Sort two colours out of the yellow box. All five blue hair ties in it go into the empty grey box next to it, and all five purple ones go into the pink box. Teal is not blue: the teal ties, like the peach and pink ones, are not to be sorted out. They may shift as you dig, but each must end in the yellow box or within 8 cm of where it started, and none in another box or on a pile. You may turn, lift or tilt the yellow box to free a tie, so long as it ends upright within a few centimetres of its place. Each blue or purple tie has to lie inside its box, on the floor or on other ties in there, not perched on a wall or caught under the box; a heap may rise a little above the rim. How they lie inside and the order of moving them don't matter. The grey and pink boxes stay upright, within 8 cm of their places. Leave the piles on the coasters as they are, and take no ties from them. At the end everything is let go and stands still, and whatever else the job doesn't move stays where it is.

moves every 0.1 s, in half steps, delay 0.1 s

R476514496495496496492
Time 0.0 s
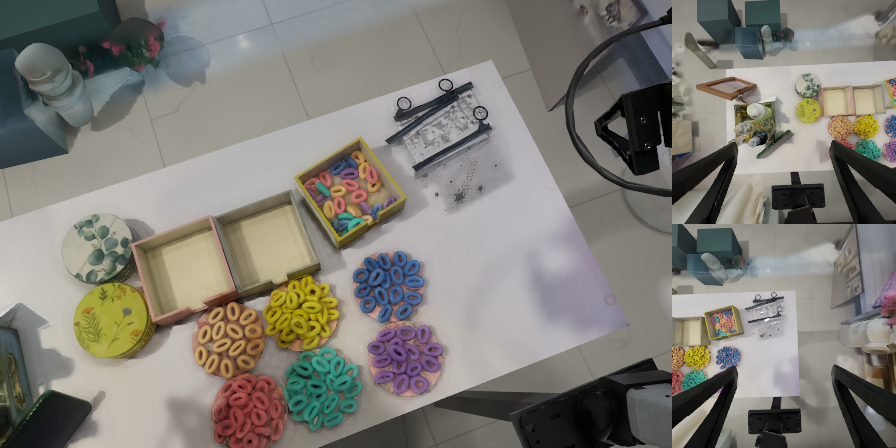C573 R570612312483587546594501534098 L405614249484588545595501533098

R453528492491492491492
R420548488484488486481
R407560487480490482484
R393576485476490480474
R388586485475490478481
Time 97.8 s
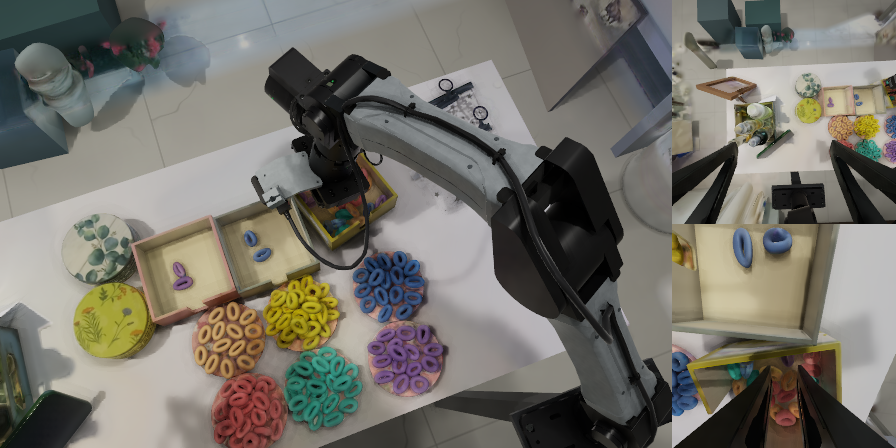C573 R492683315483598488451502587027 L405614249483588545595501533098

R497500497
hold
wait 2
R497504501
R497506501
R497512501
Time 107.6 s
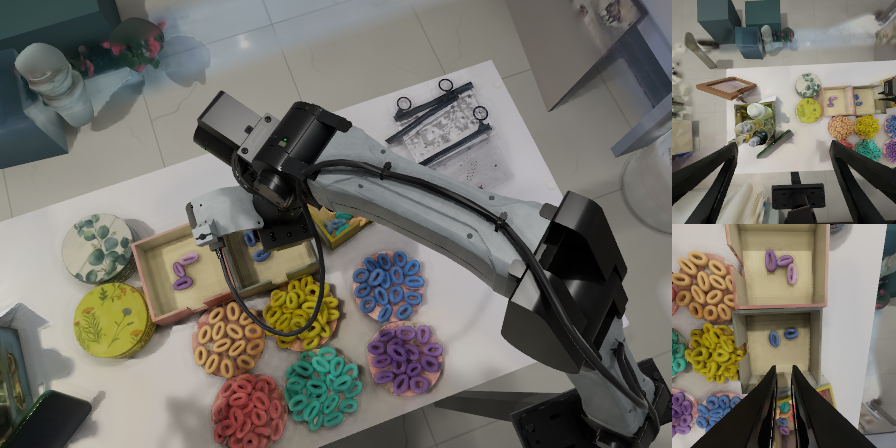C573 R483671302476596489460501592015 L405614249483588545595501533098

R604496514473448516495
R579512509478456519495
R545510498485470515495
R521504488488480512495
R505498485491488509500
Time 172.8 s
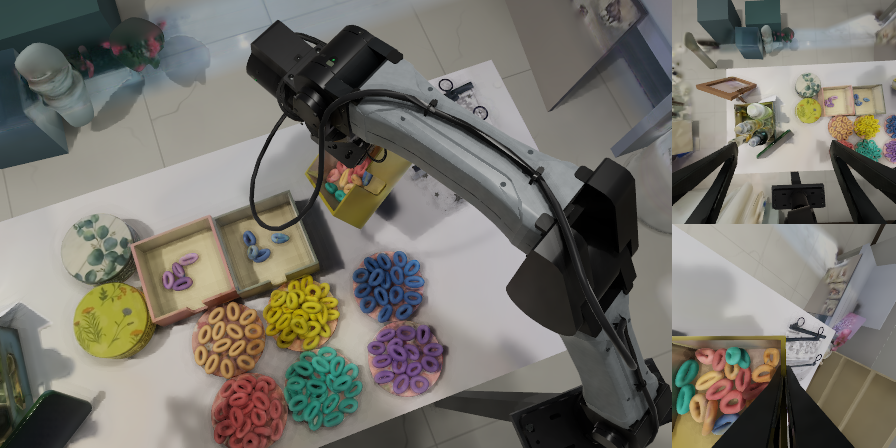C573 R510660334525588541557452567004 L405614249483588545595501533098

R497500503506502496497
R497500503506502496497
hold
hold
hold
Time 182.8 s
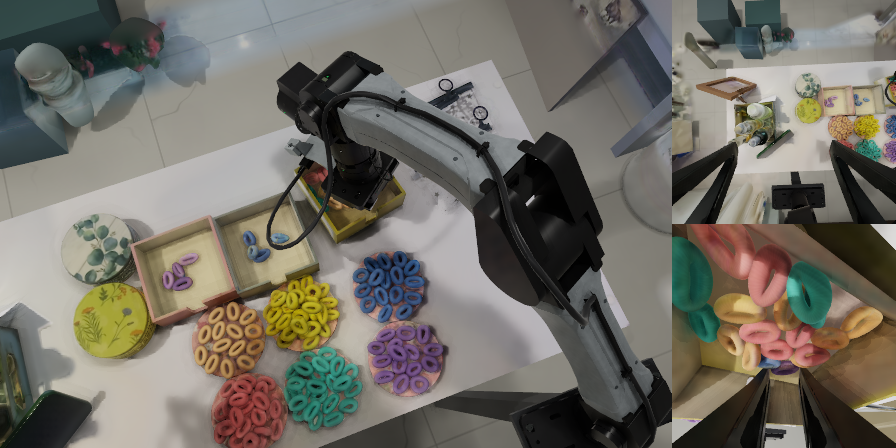C573 R511687316520597490552498585032 L405614249483588545595501533098

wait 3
R497502503
R494502504
R494502504
R497502503
hold
hold
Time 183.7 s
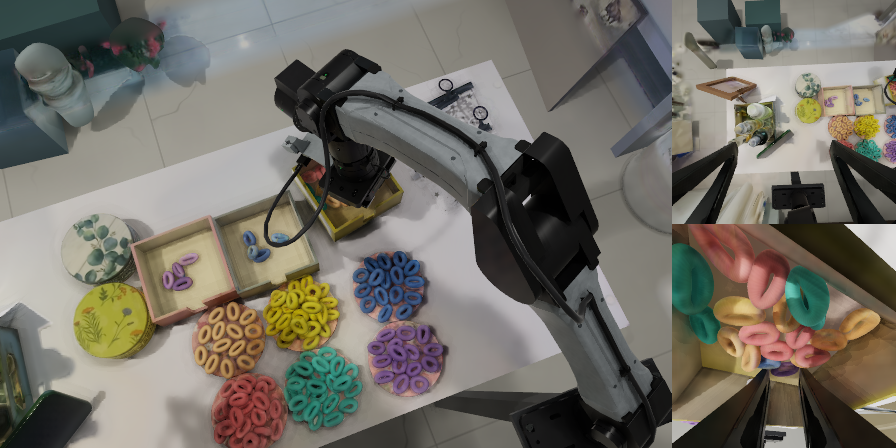C573 R510687318519598491552498585032 L405614249483588545595501533098

R502502496
R502502496
R501502498
R501502498
hold
hold
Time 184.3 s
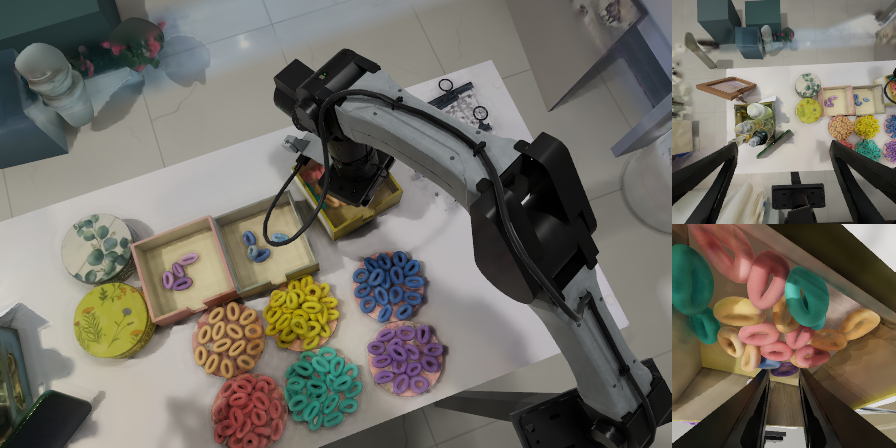C573 R510687318519598491552498585031 L405614249483588545595501533098

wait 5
R503502499500500500495
R503502499500500500495
R503502497500500500494
R504504500500500500494
R504492502502500501494
R503482503504500502494
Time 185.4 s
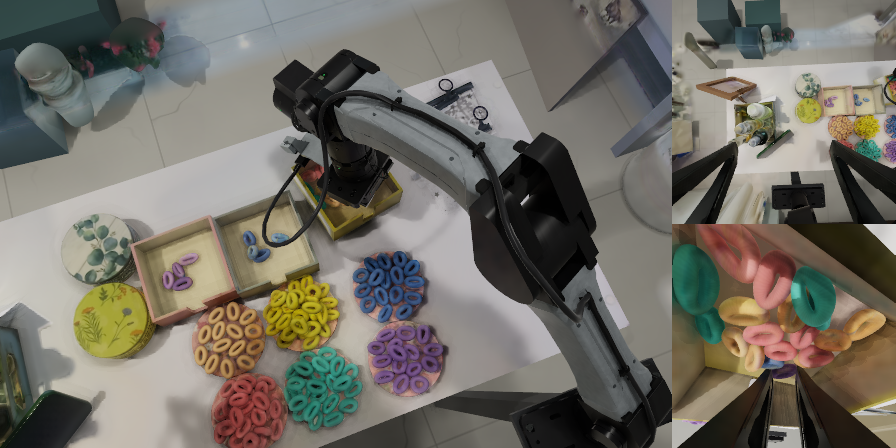C573 R509687317519598490552499586025 L405614249483588545595501533098

R500468504506500505495
R498456504508500506507
R497430501512500512500
R494404499517500516500
R480384491519500526500
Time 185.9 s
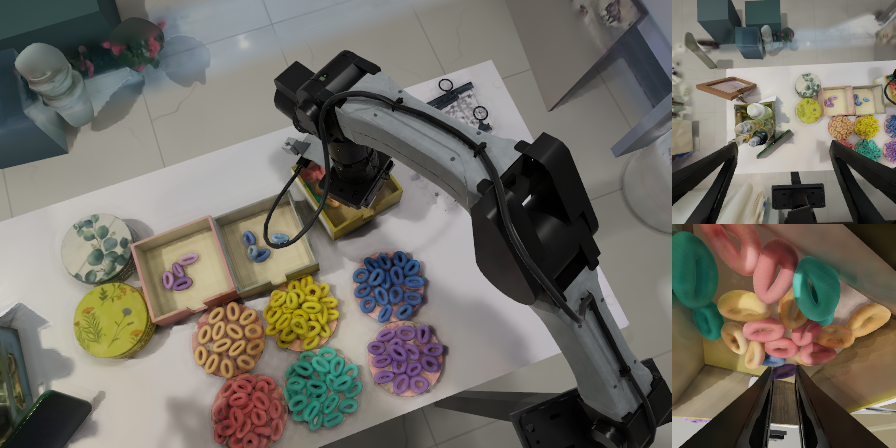C573 R510685316519598490552499586024 L405614249483588545595501533098

R466376483518500532500
R463392475515502531500
R465412471509502528500
R477438479505502522500
R486450487503504517500
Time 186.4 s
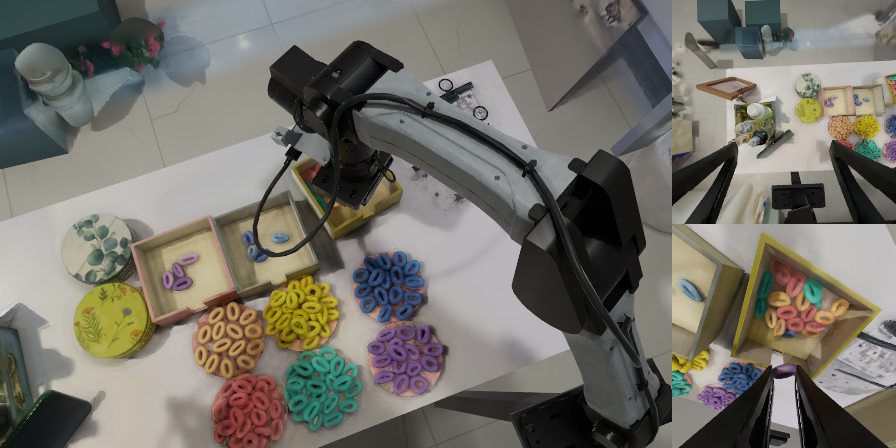C573 R505672313507600497551499586024 L405614249483588545595501533098

R492456494505504513500
R492456499505502513500
R492454499505502513500
R492454499507502514500
R494458499506502511500
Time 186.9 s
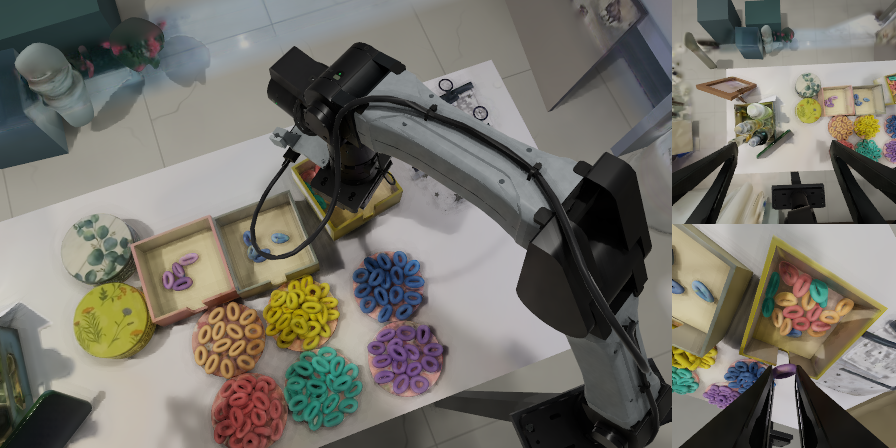C573 R505670312504600497552501586024 L405614249483588545595501533098

R496470500506502507500
R498488499
hold
hold
hold
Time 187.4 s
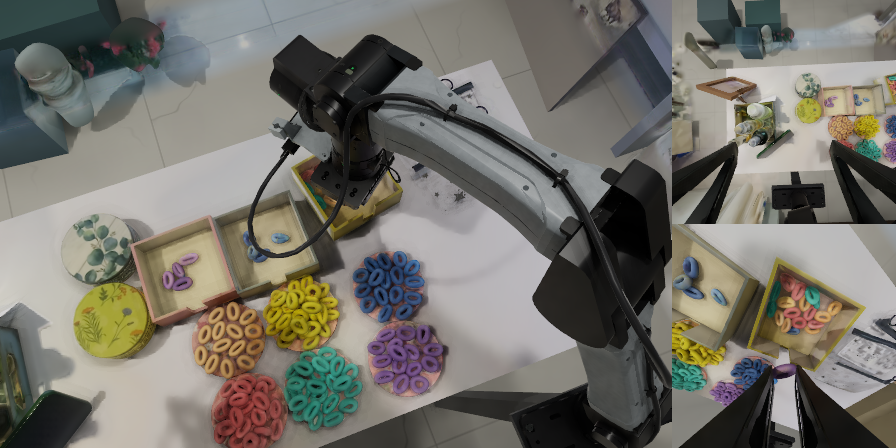C573 R504666312500600499553500585024 L405614249483588545595501533098

R474500490500502504500
R450500480502504510500
R412498467506508520500
R387496458508512526500
R372496449505518528500
R364496446504522530500
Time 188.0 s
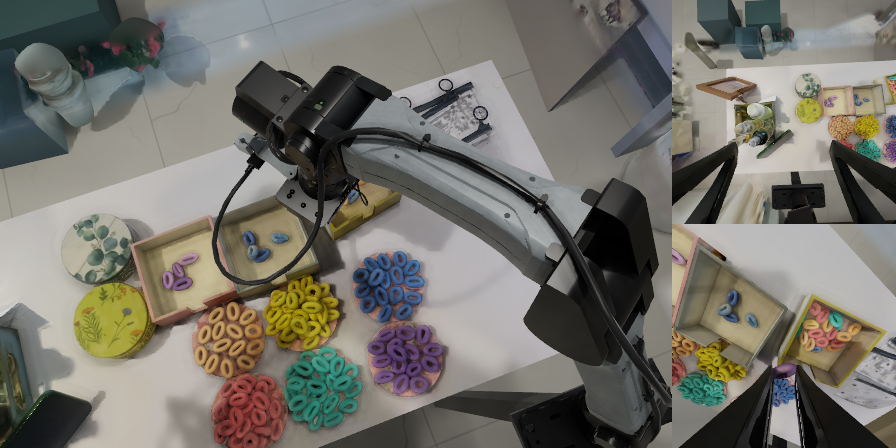C573 R488665304488599505554503584024 L405614249483588545595501533098

R358500449503524532500
R361516448500524529500
R366528451497524527500
R367530454497524525500
R390552470496522518500
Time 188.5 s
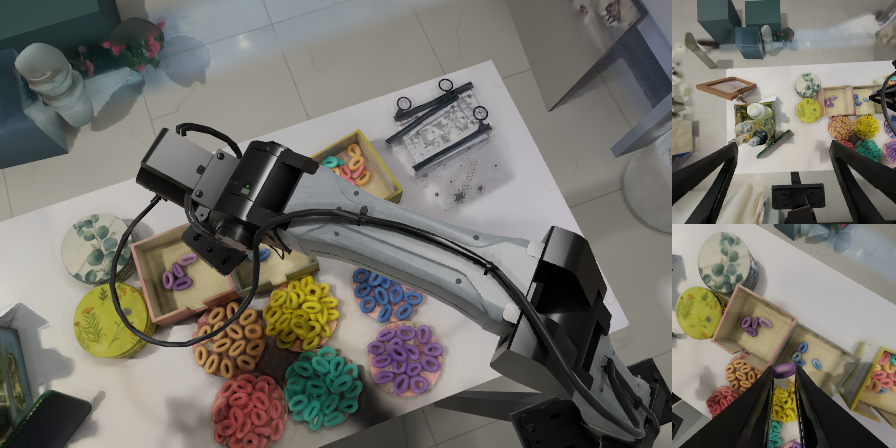C573 R458662292463592511560514579024 L405614249483588545595501533098

R410576486499518513500
R446596504499514502500
R468602517500512496500
R482586520501508494500
R487572520502506495500
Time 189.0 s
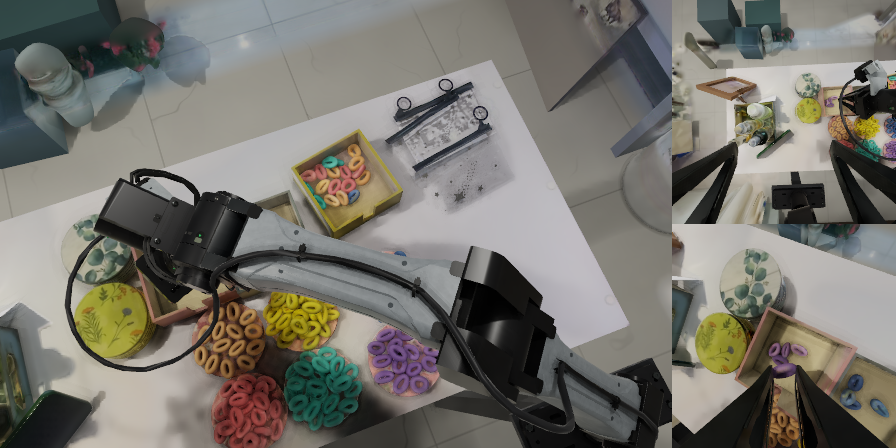C573 R445674288458590511564521574024 L405614249483588545595501533098

R490554517504504495514
R494540517504504495513
R498534514504504495507
R498532514504504495500
R500532515504504495500
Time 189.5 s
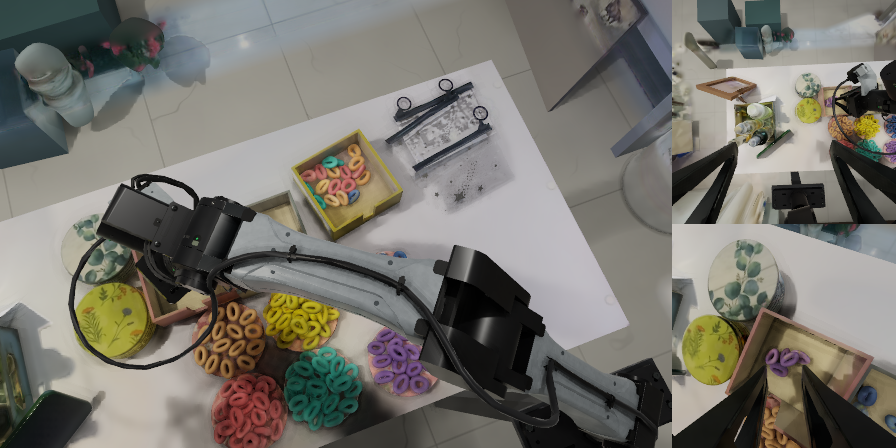C573 R444677289457590511564521574036 L405614249483588545595501533098

R500532515505504494500
R501530513502502495500
R500518509
R499504506
R498492505
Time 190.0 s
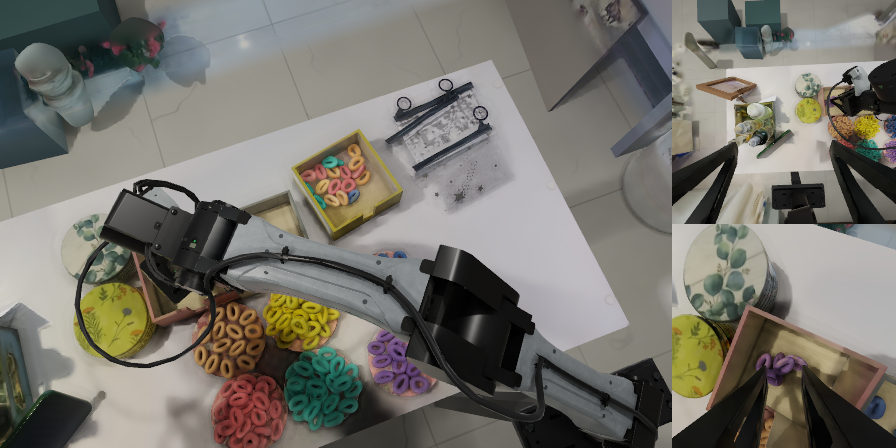C573 R444682290460591513565518573036 L405614249483588545595501533098

R499494506
hold
R503502499
R503502499
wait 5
R506480496
R511456494
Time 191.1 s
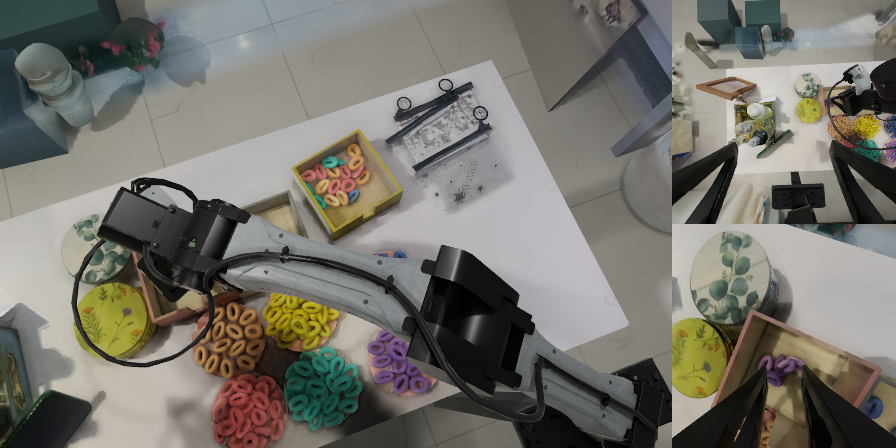C573 R444681290461591513565518573036 L405614249483588545595501533098

R529422500502502501500
R541386507504502506500
R578386531506508507495
R611404555506514505495
R637442570507516499494
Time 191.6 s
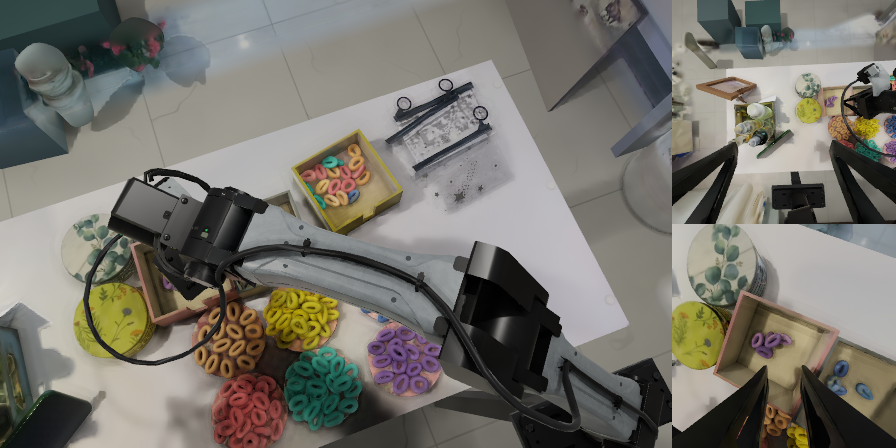C573 R457671292465593513569516571032 L405614249483588545595501533098

R643472571507516494494
R644484565506514492494
R641480561508514493494
R633474560511512496494
R628474557511512496494
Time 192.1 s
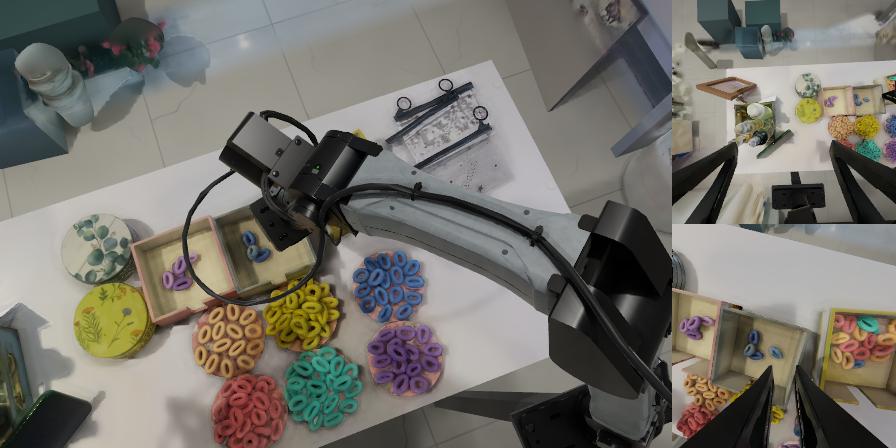C573 R487671307475595517579510560022 L405614249483588545595501533098

R600500547509508495500
R572528539506504496500
R538548522501498494500
R518554508499496493500
R503552503498496495500
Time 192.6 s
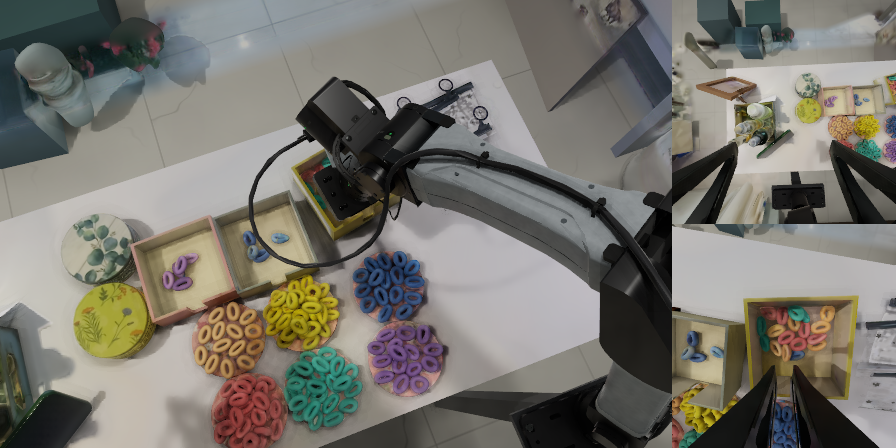C573 R500675316478595521583507555019 L405614249483588545595501533098

R505556498495498491500
R509538495496498494500
R506520496
R505508498
R506508496
